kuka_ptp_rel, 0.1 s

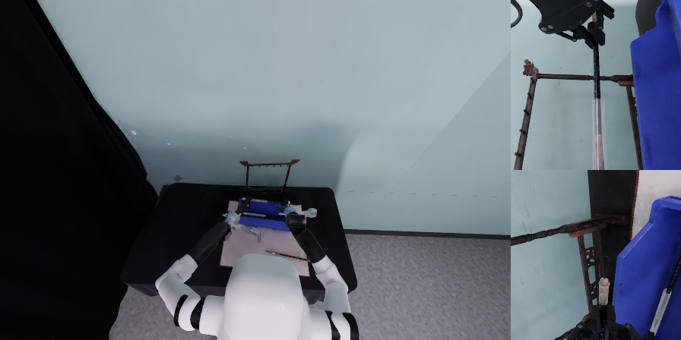R joints 38 17 -35 -95 119 -34 -64, 596 -89 207, 76 15 -63, -64 2 -77, 7. L joints -28 37 44 -88 44 5 -1, 600 102 206, 87 -49 -8, -8 2 -100, 15. Camera -97 33 1262, 66 4 -75, 9 -100 2

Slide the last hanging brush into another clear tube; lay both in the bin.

R: GRIP(0.0)
L: PTP_REL {A1 0.04, A2 0.11, A3 -0.04, A4 -0.07, A5 -0.03, A6 0.01, A7 0.01}
L: GRIP(0.0)
